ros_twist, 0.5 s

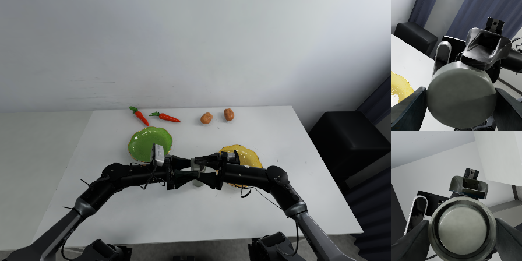R 184 -38 367, 21 98 -1, -27 5 -96, 60. L 183 -21 367, 12 -99 -10, -85 -15 50, 60. Camera -69 -17 854, 64 -3 -77, -5 -100 0

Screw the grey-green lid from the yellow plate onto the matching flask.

right_twist: {linear: {x: -0.002, y: -0.002, z: 0.000}, angular: {x: 0.00, y: -0.01, z: -0.01}}
right_gripper: {position: 0.081}
left_twist: {linear: {x: 0.003, y: -0.002, z: -0.001}, angular: {x: 0.00, y: 0.00, z: 0.00}}
left_gripper: {position: 0.019}
